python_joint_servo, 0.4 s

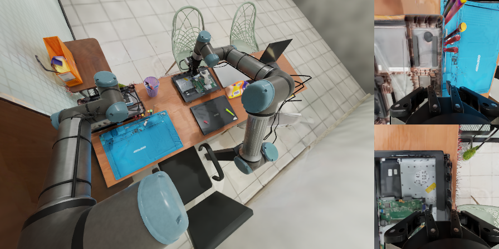R joints 88 -45 70 -114 -90 86, 756 -285 39, -1 0 -100, 100 4 -1, 44. L joints -90 -114 -97 -69 102 -90, 561 328 78, -17 21 -96, -98 -2 17, 38. Camera 252 203 822, 16 -32 -94, -44 -87 22
right.servo_j([1.544, -0.793, 1.217, -1.987, -1.571, 1.508])
right.gripper.move(0.044)
left.servo_j([-1.564, -1.985, -1.700, -1.199, 1.782, -1.579])
left.gripper.move(0.038)

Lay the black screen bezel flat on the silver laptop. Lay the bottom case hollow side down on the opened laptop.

right.servo_j([1.544, -0.793, 1.217, -1.986, -1.571, 1.508])
right.gripper.move(0.000)
left.servo_j([-1.565, -1.983, -1.694, -1.206, 1.782, -1.578])
left.gripper.move(0.000)
